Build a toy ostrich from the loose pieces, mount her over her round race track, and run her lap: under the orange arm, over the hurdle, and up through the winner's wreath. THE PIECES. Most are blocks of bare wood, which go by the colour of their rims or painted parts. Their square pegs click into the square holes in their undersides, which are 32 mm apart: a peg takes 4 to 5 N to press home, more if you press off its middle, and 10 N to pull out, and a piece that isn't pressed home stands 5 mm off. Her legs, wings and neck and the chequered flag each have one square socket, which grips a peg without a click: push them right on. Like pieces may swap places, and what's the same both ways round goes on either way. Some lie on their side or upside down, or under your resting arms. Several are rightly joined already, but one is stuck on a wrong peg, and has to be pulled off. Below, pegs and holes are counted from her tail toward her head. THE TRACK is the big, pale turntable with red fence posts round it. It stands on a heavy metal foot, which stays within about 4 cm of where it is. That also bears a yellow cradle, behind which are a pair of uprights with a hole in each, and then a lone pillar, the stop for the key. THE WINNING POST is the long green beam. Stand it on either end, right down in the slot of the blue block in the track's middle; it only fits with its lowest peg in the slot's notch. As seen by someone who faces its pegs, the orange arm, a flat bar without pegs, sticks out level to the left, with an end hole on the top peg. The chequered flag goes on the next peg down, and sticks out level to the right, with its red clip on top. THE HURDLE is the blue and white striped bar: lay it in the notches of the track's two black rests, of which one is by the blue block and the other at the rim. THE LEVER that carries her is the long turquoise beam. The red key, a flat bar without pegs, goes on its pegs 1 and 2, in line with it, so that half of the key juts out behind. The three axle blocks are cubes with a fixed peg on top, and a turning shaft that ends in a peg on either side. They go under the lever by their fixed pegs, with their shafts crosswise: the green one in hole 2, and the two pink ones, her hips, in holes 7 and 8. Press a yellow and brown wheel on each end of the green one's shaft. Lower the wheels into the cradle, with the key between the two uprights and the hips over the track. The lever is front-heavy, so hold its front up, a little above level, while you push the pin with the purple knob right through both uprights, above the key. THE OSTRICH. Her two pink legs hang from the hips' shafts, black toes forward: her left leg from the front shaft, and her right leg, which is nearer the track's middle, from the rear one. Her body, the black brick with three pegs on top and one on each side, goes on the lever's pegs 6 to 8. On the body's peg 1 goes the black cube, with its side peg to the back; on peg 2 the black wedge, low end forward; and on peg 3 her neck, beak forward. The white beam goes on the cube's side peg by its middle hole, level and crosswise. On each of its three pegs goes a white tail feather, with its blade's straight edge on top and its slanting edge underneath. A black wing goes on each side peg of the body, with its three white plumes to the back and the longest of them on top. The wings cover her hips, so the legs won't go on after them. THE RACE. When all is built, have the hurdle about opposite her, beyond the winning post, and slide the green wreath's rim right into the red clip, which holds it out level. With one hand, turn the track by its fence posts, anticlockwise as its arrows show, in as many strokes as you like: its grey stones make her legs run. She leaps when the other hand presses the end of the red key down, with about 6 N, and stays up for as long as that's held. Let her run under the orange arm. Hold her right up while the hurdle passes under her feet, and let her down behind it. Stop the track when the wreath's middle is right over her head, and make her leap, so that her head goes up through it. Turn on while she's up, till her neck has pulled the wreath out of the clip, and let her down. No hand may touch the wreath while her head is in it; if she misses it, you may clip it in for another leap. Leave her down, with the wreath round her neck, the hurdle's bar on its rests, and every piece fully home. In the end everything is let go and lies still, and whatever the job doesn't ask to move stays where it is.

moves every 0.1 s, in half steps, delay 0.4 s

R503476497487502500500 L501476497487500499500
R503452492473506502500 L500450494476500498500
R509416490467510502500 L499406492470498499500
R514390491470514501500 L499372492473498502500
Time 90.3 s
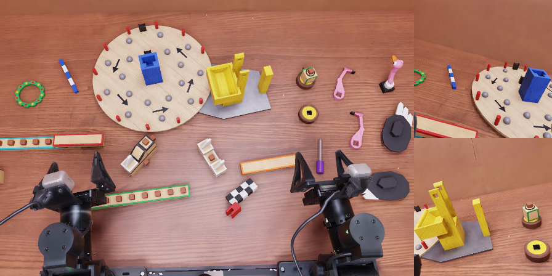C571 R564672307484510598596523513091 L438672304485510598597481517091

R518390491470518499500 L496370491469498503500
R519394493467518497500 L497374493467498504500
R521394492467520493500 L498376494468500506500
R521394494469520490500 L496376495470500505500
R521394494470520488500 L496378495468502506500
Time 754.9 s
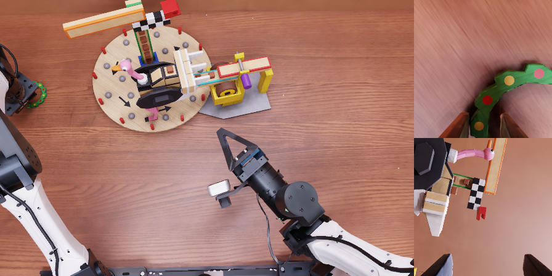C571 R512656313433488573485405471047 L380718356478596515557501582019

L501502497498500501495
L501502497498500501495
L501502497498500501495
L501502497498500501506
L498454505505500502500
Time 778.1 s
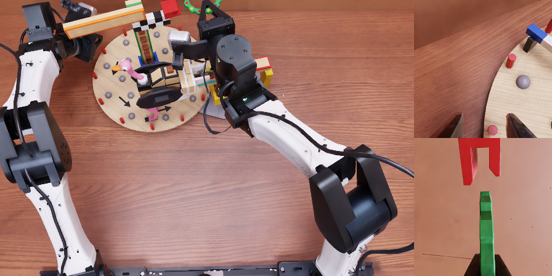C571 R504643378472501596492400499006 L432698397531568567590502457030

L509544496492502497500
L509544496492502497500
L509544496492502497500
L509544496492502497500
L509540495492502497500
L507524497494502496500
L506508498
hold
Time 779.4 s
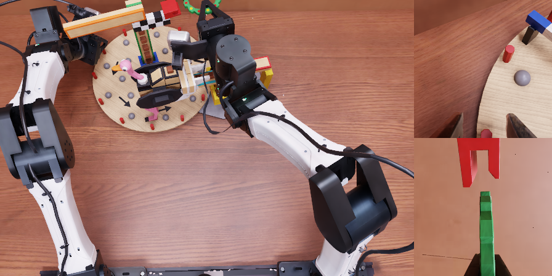C571 R504643378472501596493400499006 L433704397531569565590500456030

L505504496
L505504496
L505504496
L505504496
R492500497 L505504496
R487500494498498501500 L503504497
R489500493 L503504497
R491502493 L503504497
R491504493499498498500 L501504497
R489504493
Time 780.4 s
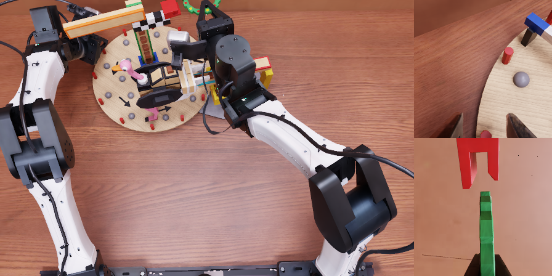C571 R502643377472501596493400499006 L434703397532569565590500456030

R489504493499498498500
R494506496
R497504497
R499504498
R499504498
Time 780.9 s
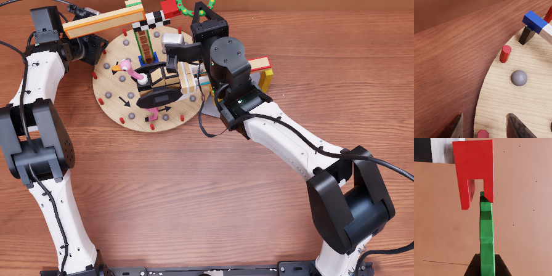C571 R500643376470501596493400499006 L434704396533569564590499456030

R499504498
R499504498
R500504500
R500504500
R500504500
R500504500
R500504500
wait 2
R500506500497498499500
R500508500
R494508496
R489506493497496499500
R483506489
R481506488497494499500
R483506489
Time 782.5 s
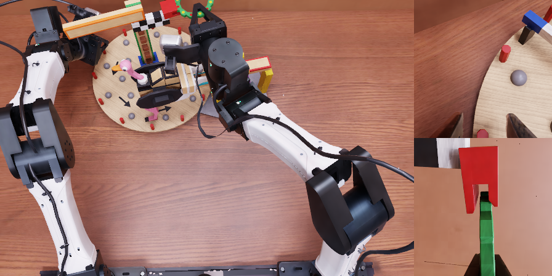C571 R499643376470502595492400499006 L434704396533569564590498456030

R481506488497494499500
R475506486497492499500
R475506484497492499500
R470506483497490499500
R468506482497488499500
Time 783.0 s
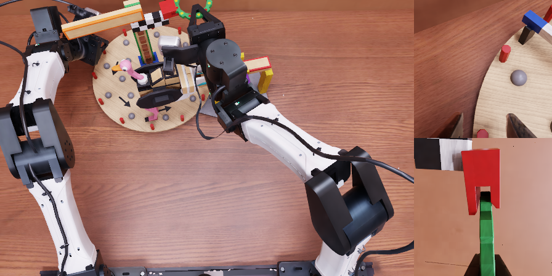C571 R499643375471502596492400500006 L434704396533569564590498456030

R468506482497488499500
R468506482497488499500
R468506482497488499500
R468506482497486499500
R468506484497486499500
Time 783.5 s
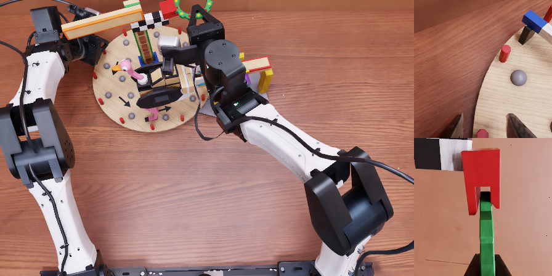C571 R499643375472502596492400500006 L434704396533569564590498456030

R468504484497486499500
R468504482497486499500
R468506482497486499500
R468504482497486499500
R468504484497486499500
R468504484497486499500
R468504482497486499500
R468504484497486499500
R455504476497482499500
R444504470497478499500
R439504468497476499500
R433504463497472499500
R436504466497474499500
R441504469497476499500
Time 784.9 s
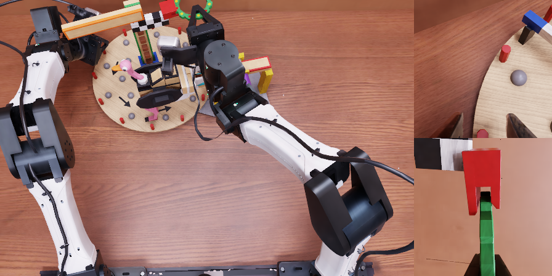C571 R499644375473502596492400500006 L434704396533569564590498456030

R446504471497478499500
R452504473497480499500
R457504478497482499500
R461504481497484499500
R466504483497486499500
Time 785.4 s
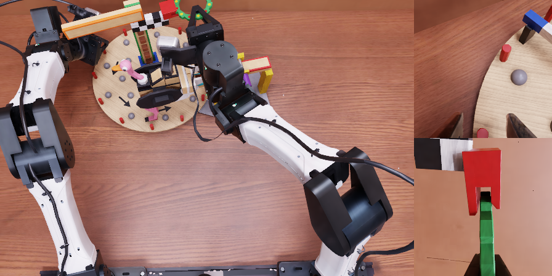C571 R499644375474502596492400500006 L434704396533569564590498456030

R466504483497486499500
R466504483497484499500
R466504483497484499500
R466504483497484499500
R465504481497484499500
R465504481497484499500
R466504483499486498500
R466504483499486498500
R466504483497484499500
R466504483497484499500
R466504483499486498500
R466504483500484500500
R466504483500484500500
R479502489500490500500
R487502494500494500500
R495502498500498500500
R498500501
R503500501
R510500503
R514500503
R517500504
R518500504503500501500
R518500502507498502500
R515502501509498501500
R513506501509500501500
R512506504
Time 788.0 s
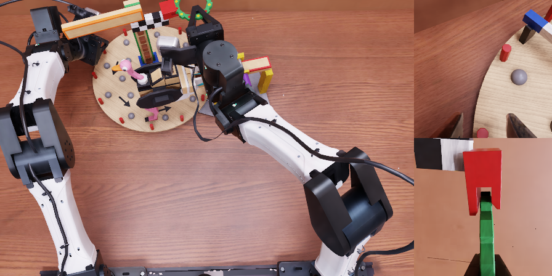C571 R499644375473502596492400500006 L434704396533569564590498456030

R514508503
R517508504
R517508504
R514508503
R514508503
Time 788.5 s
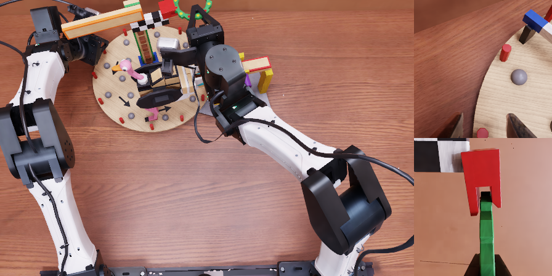C571 R499643374472497596493400495006 L434704396533569564590498456030

R517508504
R517508504
R517508504
R515508505
R515508505
R514508503
R517508504
R509510501
R502514495498500501500
R497514493498498501500
R489514489497496499500
R491514488
R489514487500494500500
R491512488
R489512487500494500500
R484512487497492499500
R478512482499490498500
R482512486500492500500
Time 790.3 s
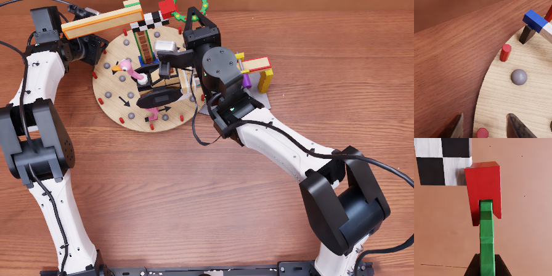C571 R497643373471497596493400495006 L434704396533569564590498456030

R485512489498492501500
R485512489497492499500
R484512487498492501500
R484512487500492500500
R484512487498492501500
R484512487497492499500
R484512487497492499500
R484512487500492500500
R484512487498492501500
R484512487497492499500
R484512487497492499500
R484512487498492501500
R484512487500492500500
R484512487498492501500
R479514484497490499500
R471516481497488499500
R468518478497486497500
R466518477497484497500
R471518481497486497500
R477516483497490497500
R482518486497492497500
R484516487497492497500
R489516489497494497500
R495516491497496499500
R493518492
R493518492
R495518491497496497500
R493518492497496497500
R493518492
R493518492
R493516492
R493518492
R495516491
R493516492
R493518492
R493516492
R493516492
R493516492
R498514494497498499526
R501514497497500499526
R506508500497500499514
R517506506
R518504508
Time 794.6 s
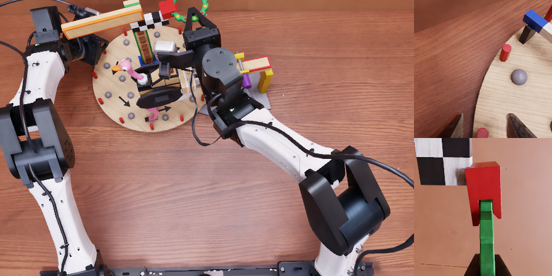C571 R496644373470498595493400495017 L434704396533569564590498456030

R520502507
R520502507500506500500
R520502507500506500500
R520502507500506500500
R520502507500506500500
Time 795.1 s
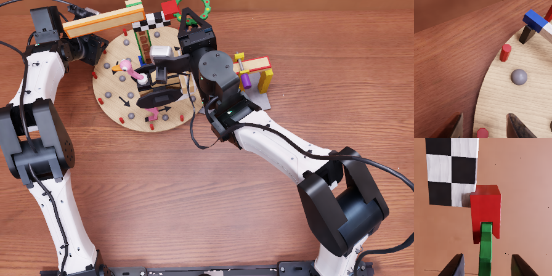C571 R494645372468499595492400496031 L434704396533569564590498456030

R520502507500506500500
R520502507500506500500
R515498507
R512496504
R512494504
R510496505
R510494505
R510494505
R510494505
R510494505
R510494505
R510494503
R505494502
R504494500
R503494501
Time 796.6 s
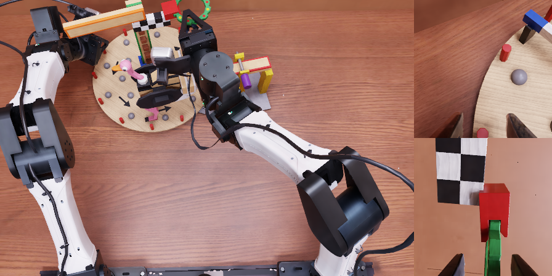C571 R495646372468499595491400497031 L434704396533569564590498456030

R503494501
R502494499
R502494499
R502496499
R503494501
R502494499
R502494499
R502494499
R503494501501502502519 L500510500499500503500
R502494499501502502519 L498522501495498504500
R512484476503500503509 L498532501493498505500
R520474456 L498538501493500505500
R520466452504500505500 L500534500493500505500
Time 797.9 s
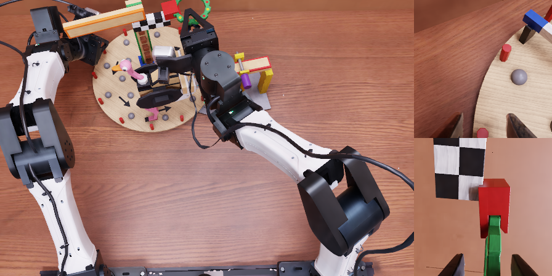C571 R495646372469499595492400496041 L434704396533569564590498456030

R518450451509500507500 L500528500493500505500
R516456451507500508500 L501520502496500506500
R510472453 L503518503498502505500
R503476458 L503520501498502505500
R501474463504498505500 L504520500498502505500
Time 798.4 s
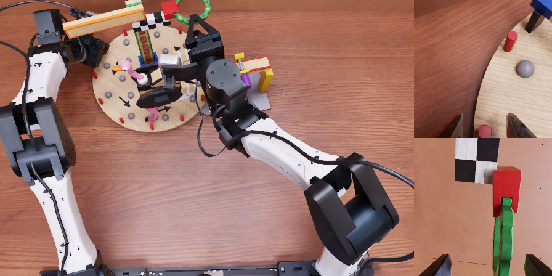C571 R500646367470499595492400496049 L433709396532572561590497457030

R501478470 L504516500
R501482474503498503500 L504512500
R502486476 L507512502
R502486476501500502500 L507512502
R502484476 L507512502
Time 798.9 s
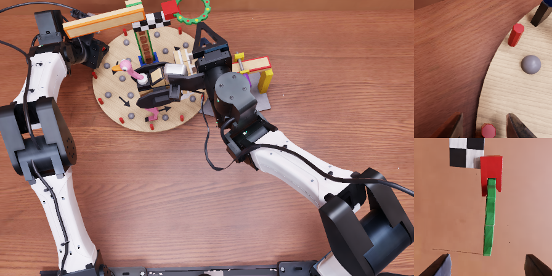C571 R502646361470499595492400497049 L433710396531573561590497457030

R499480479 L507510502
R496480484 L507510502
R494480485 L506508500
R492480486 L504506500
R492480486 L502506499
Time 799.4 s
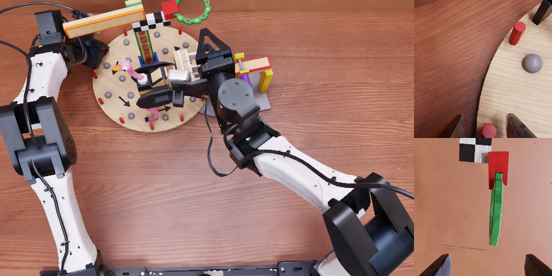C571 R504647359471500596491400498049 L433711396531573561590498457030

R492478486 L502506499
R492478486 L503506501
R493478488 L502506499
R493478488 L503506501
R492478486 L502506499
R492478486 L502506499
R493478488 L504506499
R493478488 L504506499
R492478486 L504508499499502503495
R492478486 L504512500499502503495
R493478488 L504510500499502503494
R493478488 L504506499499502503494
R492478486 L504504500499502503494
R493478488 L504502500501502502494
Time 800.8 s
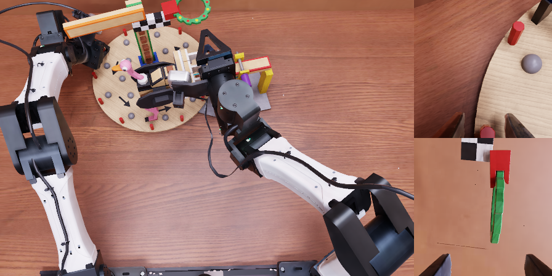C571 R504647359471501596491400498049 L433711396530574561590498457025

R493478488 L503500501501502502494
R493478488 L504502500501502502494
R492478486 L504502500501502502495
R493478488 L503502501501502502495
R496480489 L501502502501502502495
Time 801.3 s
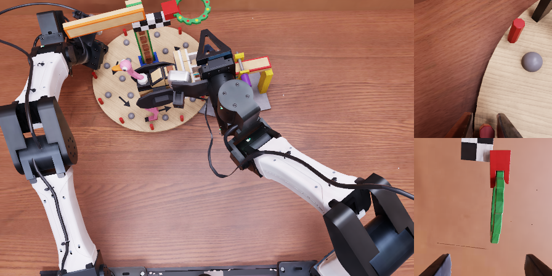C571 R504647359471501596491400498049 L433712396531574560590498457014

R496486491 L500502500501500502495
R496486491 L500502500501500502495
R496486491 L500502500501500502495
R496486491 L500502500501500502507
R496486491
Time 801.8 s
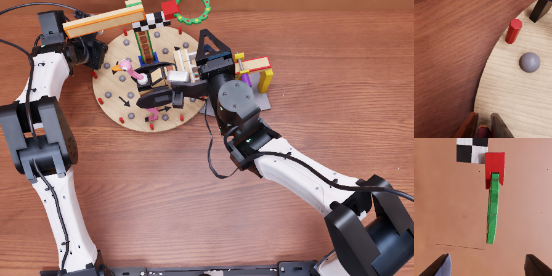C571 R504646359471500596491400497049 L434712396531574560590498457010

R497488493
R499496496
hold
hold
hold
hold
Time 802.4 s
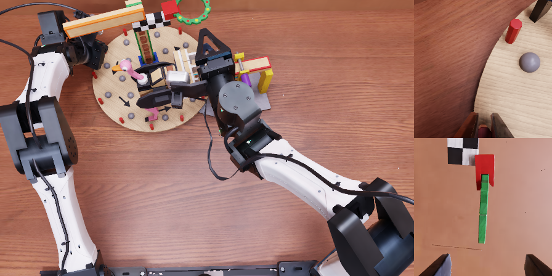C571 R503644358470498595492400496049 L434712396531574560590498456010

hold
L499504498
R517504500490500512494 L499504496
R533506498479502525494 L499504496
R544500496474502538488 L499504496
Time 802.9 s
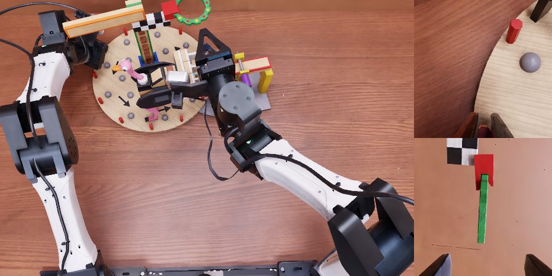C571 R503644358470498595492400496049 L434712396530574560590499456010

R546490498473504547488 L499504496
R546490498472504551488 L493498488
R540492498470504552488 L488492479
R538490499472504551488 L479494461497494499500
R536484499473506553492 L474494448496494500500
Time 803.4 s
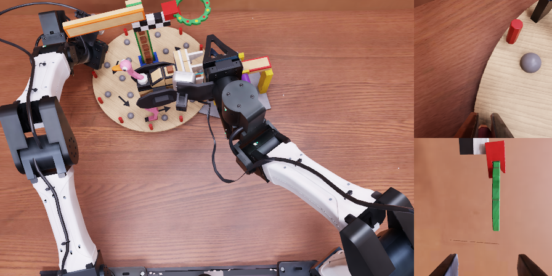C571 R509646356473508596504401510034 L434712396530574561590499456010

R532476501476508554500 L475494439495494498500
R530468501478510555500 L479494438495494498500
R529462504479512557500 L482494434495494498500
R530460506479512557500 L484494434495494498500
R526464507481514556500 L488494434495496498500
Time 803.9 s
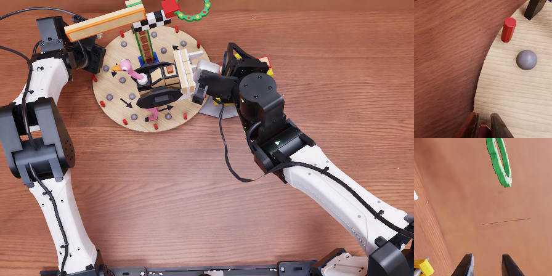C571 R519649353476525594533411532018 L431712391527573562591501459010

R522468509480514555500 L491492435495496498500
R516478513477516553500 L494492434495496498500
R515484518477518552500 L497492435497496497500
R511492524475520552500 L501492435497494497500
R508508527472520549500 L504492437497494497500
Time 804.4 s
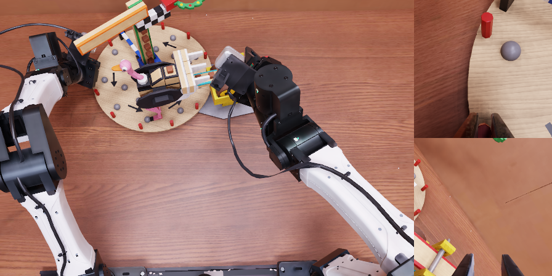C571 R525650352479535591558429540018 L429712381525574563593501463010

R507512529472520549500 L508492437497494497500
R506514528471522547500 L511492438497494497500
R505508526473524548500 L515492439497494497500
R505502526475526548500 L518492440497492497500
R507504525475526546500 L519490444499490496500
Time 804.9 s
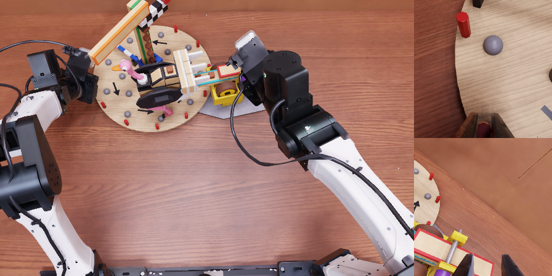C571 R530652353482548586581459541018 L430712369521574563594501467010

R510506526475528546500 L522490445499490496500
R508506527476530545500 L525490448502490495500
R508506527476530545500 L528490449505490496500
R508508527476530543500 L532490449507490495500
R510508526474532544500 L534490449506492493500
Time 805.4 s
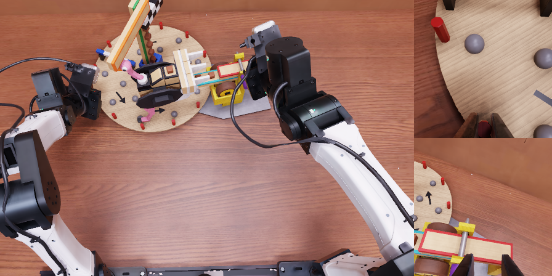C571 R533655354483558580594484531018 L433712359519574564596501471009

R510508526475534541500 L536490452507494495500
R508508527475534541500 L538490454507494495500
R510508526477536541500 L539490457507494495500
R510508526477536541500 L542490459507492495500
R509510524476538539500 L542490463507492495500
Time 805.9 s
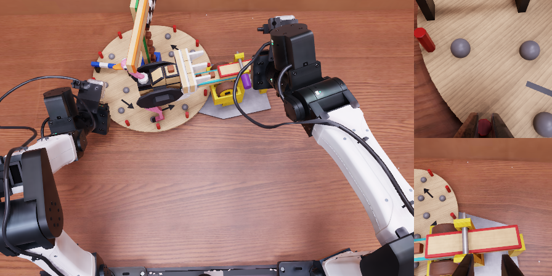C571 R536657356486568572599510510018 L439712350516570570597501477010

R510510526476538539500 L545490466509492495500
R510512526478538538500 L535490478509494495500
R512512525477540536500 L527492488509498495500
R509514524475540537500 L517492494505500496500
R508512527477540536500 L514492497
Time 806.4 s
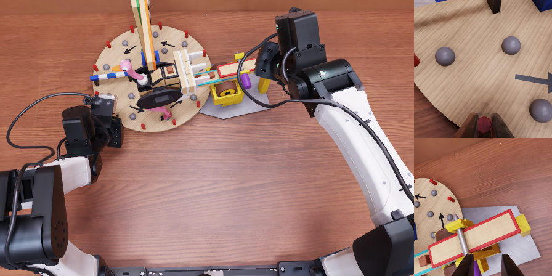C571 R538660357487576563594530483018 L447712343513565575599501483010

R508514527477542534500 L510492498
R507516525476542533500 L510492498
R504516528476542533500 L510492498
R504518528476544533500 L510492498
R502520527476544533500 L510492498
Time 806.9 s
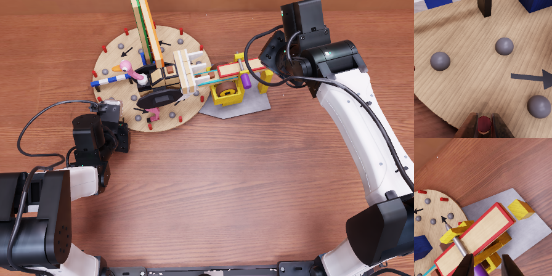C571 R541662358488584554579541454018 L449712342511563577599501485010

R499522526475544531500 L508492499
R495524527475544529500 L508492499
R493524528475544529500 L508492499
R493528528476544526500 L508492499
R495530527479540523500 L508492499
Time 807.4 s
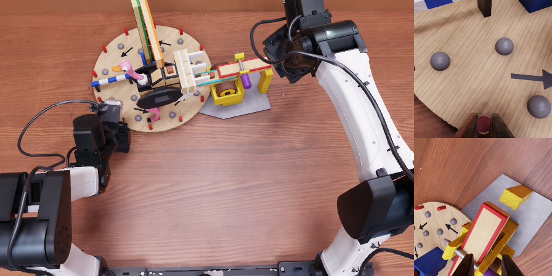C571 R542665359487590542556542429018 L449712342511563577599501485010

R497528525482534520500 L508492499
R498528518489524515500 L508492499
R500526511493514511500 L506492500
R500528506495508510500 L504492500
R500530500495506508500 L505492502
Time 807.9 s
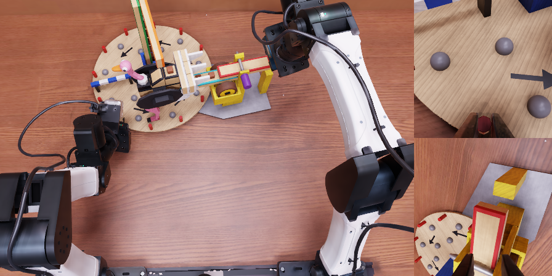C571 R540668361485594532531535412018 L449712342511563577599501485010

R501518502496504506500 L503492503
R501504504 L503492503
R502498506 L503492503
R502498506 L503492503
R500498506 L503492503
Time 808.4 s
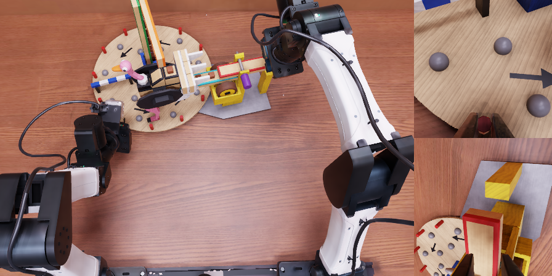C571 R540673361484594530523533408018 L450712342511563577599501485010

R500498506 L503492503
R500498506 L503492503
R500498506 L501492504
R500498506 L501492504
R502498506 L501492504
R503498507 L501492504
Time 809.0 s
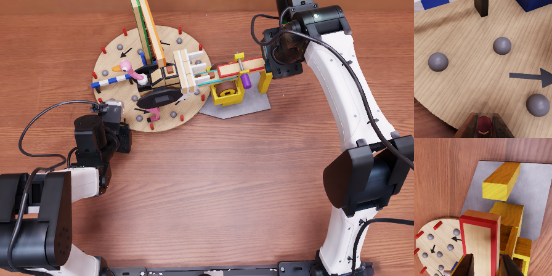C571 R540673361484594530523533408018 L450712341512563577599500485010

R503498507 L500492504
R502498506 L500492504
R502498506 L500492504
R502498506 L500492504502500499521
R502498506 L500492504502500499521
